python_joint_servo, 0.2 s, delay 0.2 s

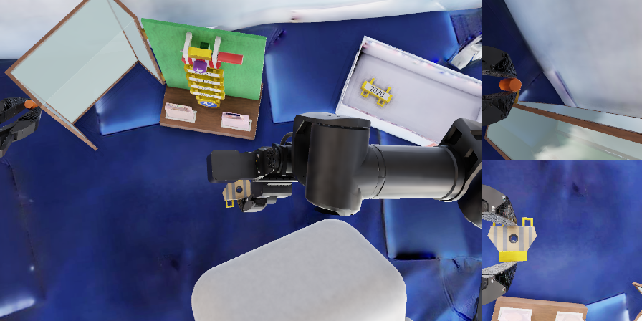R joints -46 -30 66 -131 -33 89 22, 293 12 114, 4 37 -93, 100 -10 0, 50. L joints -14 77 -36 -89 56 7 -31, 501 382 143, 58 -53 -61, -68 -74 0, 18. Camera 151 33 1132, 18 -3 -98, -15 -99 0
right.servo_j([-0.797, -0.531, 1.147, -2.293, -0.578, 1.555, 0.378])
right.gripper.move(0.050)
left.servo_j([-0.251, 1.344, -0.629, -1.548, 0.977, 0.128, -0.537])
left.gripper.move(0.018)

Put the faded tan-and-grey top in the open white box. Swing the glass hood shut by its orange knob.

right.servo_j([-0.843, -0.881, 0.977, -2.395, -0.741, 1.452, 0.458])
right.gripper.move(0.038)
left.servo_j([-0.002, 1.635, -0.722, -1.841, 1.161, -0.133, -0.267])
left.gripper.move(0.014)
